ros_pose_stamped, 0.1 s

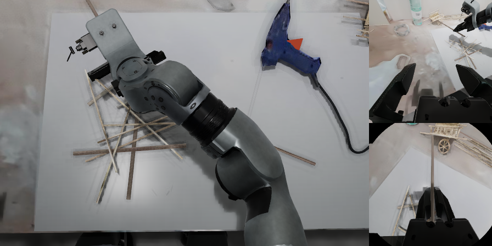R 364 62 51, 53 31 -79, 54 -84 3, 6. L 151 283 156, 74 -31 -59, -33 -94 8, 82. Camera 155 -8 688, 15 -7 -99, 3 -100 8
right_pose: {position: {x: 0.3643, y: 0.0623, z: 0.0514}, orientation: {x: -0.906, y: -0.270, z: -0.316, w: 0.077}}
right_gripper: {position: 0.0058}
left_pose: {position: {x: 0.1511, y: 0.2830, z: 0.1563}, orientation: {x: 0.883, y: -0.130, z: 0.437, w: 0.111}}
left_gripper: {position: 0.0818}

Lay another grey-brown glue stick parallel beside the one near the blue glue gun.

right_pose: {position: {x: 0.3630, y: 0.0710, z: 0.0592}, orientation: {x: -0.899, y: -0.280, z: -0.326, w: 0.084}}
right_gripper: {position: 0.0000}
left_pose: {position: {x: 0.1511, y: 0.2830, z: 0.1564}, orientation: {x: 0.883, y: -0.130, z: 0.437, w: 0.111}}
